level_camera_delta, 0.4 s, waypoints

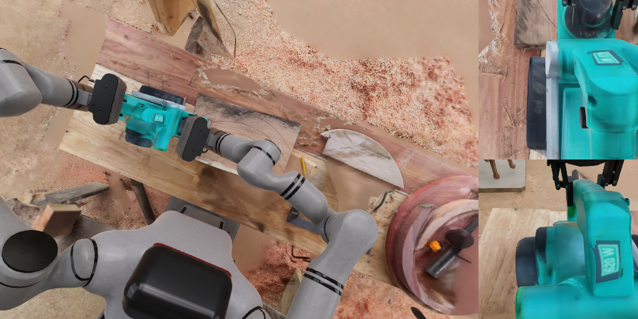R -154 778 23, -62 75 22, 35 1 94, 41. L -320 730 76, 8 100 -3, -29 0 -96, 34. Camera 920, 0 100 -9, 100 0 0

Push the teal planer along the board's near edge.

R495503505500500500459 L493502504501499500466
